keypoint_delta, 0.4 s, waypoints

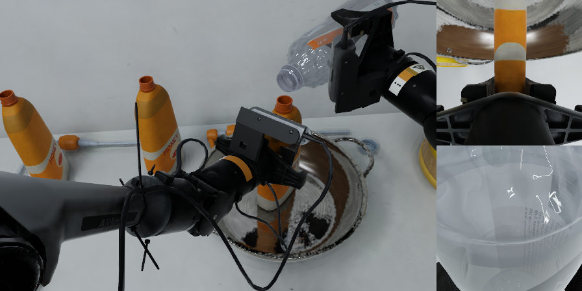R 164 292 499, -41 3 91, -7 -100 0, 73. L 73 420 411, 56 36 75, -80 0 60, 37. Camera 548, -5 71 70, 100 7 0

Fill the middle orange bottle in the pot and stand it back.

R501496502499456502506537501 L500500501530500478470500522
